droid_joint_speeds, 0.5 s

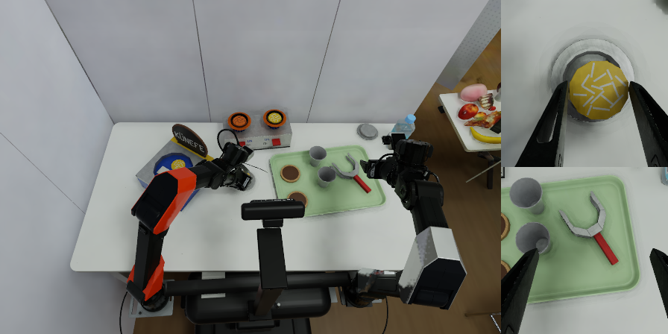R joints -8 76 -69 32 7 -5, 300 -351 228, 76 -1 -65, -1 -100 0, 86. L joints -39 114 -75 13 1 0, 357 47 54, 45 -35 -82, -61 -79 1, 48. Camera -169 40 955, 53 -2 -85, -1 -100 1

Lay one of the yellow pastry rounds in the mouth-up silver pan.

[0.00, 0.00, 0.00, 0.00, 0.00, 0.00, 0.09, -0.01, 0.06, 0.06, -0.12, 0.01, -0.01, 0.52]
